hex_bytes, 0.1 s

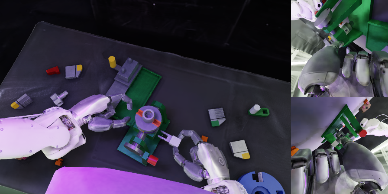R 95 728 160, -73 50 46, -54 -1 -84, 21, tips -42 -79 197, -41 -109 199, -21 -75 99, -2 -79 92, 15 -87 82. L -49 681 241, 85 51 -9, 6 8 100, 22, tips -44 81 196, -43 111 196, -20 75 102, 0 77 96, 19 83 84. Camera 796, 0 92 40, 100 0 0

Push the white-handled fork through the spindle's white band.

7F980B817800800800FFF800800800800800800800800800800800800800800800800800800800800800C00800800800800800800800800800800800800800800800
